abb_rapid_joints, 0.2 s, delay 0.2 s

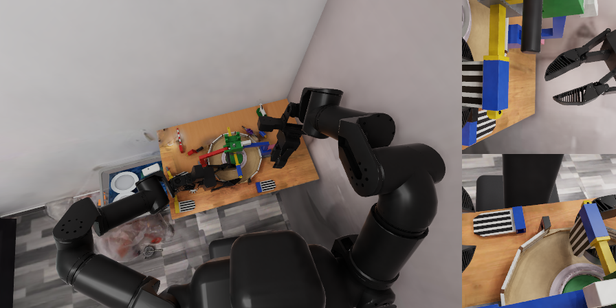R joints 32 -177 -4 -104 -104 -1 68, 363 -141 113, -44 30 -85, 88 -5 -47, 31. L joints -95 59 -132 -115 63 -23 -19, 355 9 60, 8 -96 -25, -100 -8 1, 41. Camera 163 52 908, 31 -4 -95, -15 -99 -1
T_ROB_R: MoveAbsJ [32.3,-176.7,-3.8,-103.7,-104.1,-0.8,67.6], vmax, fine, tool0;
T_ROB_R: g_MoveTo 30.7;
T_ROB_L: MoveAbsJ [-94.9,59.2,-132.5,-115.2,62.9,-22.8,-19.1], vmax, fine, tool0;
T_ROB_L: g_MoveTo 41.2;

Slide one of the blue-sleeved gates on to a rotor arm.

T_ROB_R: g_MoveTo 31.1;
T_ROB_L: MoveAbsJ [-95.5,59.4,-132.6,-115.9,63.1,-22.0,-18.7], vmax, fine, tool0;
T_ROB_L: g_MoveTo 60.4;
